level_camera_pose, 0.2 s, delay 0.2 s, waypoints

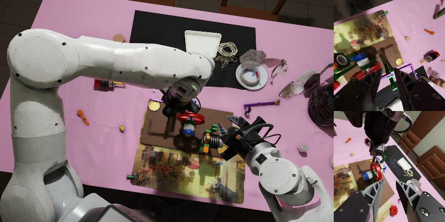R 179 654 185, -30 65 70, 66 -39 64, 27. L 19 728 266, -19 98 2, -82 -17 54, 27. Camera 960, 0 95 33, 100 0 0
R545663296470565570566461564027 L505682317481598502418483554027

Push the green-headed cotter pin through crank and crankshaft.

R545663296470564570567462564026 L494698310471596502431478569026
